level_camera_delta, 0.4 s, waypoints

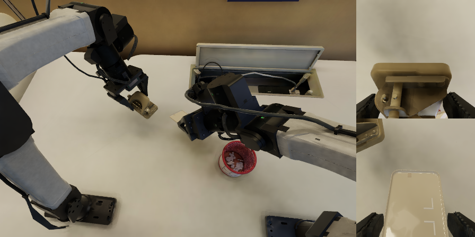R 10 458 214, -61 71 35, 74 35 58, 54. L -150 451 283, 26 94 -23, 63 2 77, 51. Camera 566, -5 90 43, 100 5 0

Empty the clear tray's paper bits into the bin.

R471529513543483499460 L500500500500500500459
